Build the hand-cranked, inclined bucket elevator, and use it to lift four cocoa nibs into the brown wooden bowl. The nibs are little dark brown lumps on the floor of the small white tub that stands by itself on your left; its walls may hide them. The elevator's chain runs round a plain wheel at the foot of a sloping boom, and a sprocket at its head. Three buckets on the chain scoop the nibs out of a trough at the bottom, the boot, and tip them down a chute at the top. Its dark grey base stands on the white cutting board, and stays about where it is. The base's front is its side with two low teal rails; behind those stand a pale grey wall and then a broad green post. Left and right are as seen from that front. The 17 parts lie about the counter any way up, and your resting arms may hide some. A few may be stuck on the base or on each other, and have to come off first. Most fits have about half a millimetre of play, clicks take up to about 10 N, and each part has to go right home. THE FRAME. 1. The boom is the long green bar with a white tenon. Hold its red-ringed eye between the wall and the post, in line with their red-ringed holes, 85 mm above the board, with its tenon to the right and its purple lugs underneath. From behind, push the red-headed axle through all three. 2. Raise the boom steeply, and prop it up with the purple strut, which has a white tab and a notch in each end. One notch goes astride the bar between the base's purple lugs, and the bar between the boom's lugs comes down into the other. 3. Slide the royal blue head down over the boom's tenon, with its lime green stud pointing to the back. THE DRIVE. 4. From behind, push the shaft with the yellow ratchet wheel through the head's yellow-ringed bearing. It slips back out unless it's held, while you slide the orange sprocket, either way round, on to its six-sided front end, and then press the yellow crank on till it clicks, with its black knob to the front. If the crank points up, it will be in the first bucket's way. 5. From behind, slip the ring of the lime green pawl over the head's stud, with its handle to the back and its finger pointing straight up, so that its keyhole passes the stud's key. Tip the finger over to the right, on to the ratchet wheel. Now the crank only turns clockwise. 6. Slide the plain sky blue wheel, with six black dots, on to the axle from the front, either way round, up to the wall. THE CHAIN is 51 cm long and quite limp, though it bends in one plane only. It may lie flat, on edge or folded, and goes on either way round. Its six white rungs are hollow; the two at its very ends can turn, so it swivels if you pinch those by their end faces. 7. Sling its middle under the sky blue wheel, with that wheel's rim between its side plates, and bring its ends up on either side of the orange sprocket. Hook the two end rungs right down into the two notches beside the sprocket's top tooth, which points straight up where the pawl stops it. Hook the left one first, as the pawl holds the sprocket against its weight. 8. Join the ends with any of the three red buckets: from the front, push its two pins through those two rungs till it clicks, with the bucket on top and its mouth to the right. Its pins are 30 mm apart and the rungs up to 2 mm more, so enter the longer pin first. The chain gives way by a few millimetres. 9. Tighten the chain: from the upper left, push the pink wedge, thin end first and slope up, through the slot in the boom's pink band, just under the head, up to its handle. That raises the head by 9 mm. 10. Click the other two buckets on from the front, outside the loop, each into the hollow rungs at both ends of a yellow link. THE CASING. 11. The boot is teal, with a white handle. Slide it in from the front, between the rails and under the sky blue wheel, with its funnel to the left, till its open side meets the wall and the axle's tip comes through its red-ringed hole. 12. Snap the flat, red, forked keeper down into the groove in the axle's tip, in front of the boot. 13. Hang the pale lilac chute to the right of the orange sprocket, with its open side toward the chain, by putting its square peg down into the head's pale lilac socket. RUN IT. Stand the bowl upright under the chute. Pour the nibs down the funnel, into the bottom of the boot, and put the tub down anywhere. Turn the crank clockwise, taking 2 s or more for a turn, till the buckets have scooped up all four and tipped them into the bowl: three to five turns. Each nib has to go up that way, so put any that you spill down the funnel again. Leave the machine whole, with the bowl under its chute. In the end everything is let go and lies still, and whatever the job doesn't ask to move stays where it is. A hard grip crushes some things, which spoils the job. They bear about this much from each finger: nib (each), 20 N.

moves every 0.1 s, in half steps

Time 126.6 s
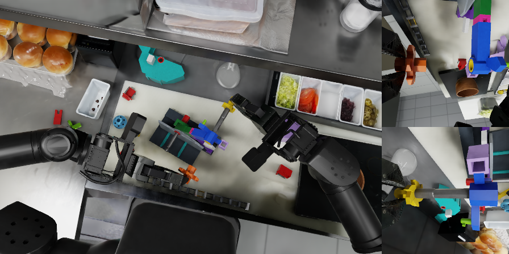C576 R532722326449561561446422532019e605682211 L499722267580557481550419470024e371654261

R486502474
R486502474
R492502483
R495502485
